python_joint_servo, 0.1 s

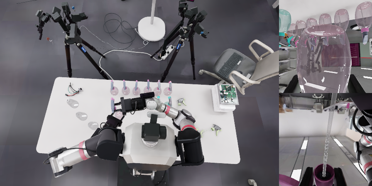R joints -53 -18 47 -107 -96 36 36, 205 228 446, -22 98 2, -98 -22 -1, 29. L joints 38 69 -27 -141 89 -32 -27, 191 222 273, 83 -36 -42, 40 92 0, 70. Camera -6 52 1386, 32 2 -95, 5 -100 0
right.servo_j([-0.925, -0.323, 0.824, -1.875, -1.668, 0.635, 0.632])
right.gripper.move(0.029)
left.servo_j([0.664, 1.213, -0.474, -2.457, 1.550, -0.551, -0.467])
left.gripper.move(0.070)

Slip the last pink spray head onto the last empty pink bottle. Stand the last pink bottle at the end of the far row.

right.servo_j([-0.893, -0.322, 0.829, -1.857, -1.693, 0.645, 0.576])
right.gripper.move(0.000)
left.gripper.move(0.030)
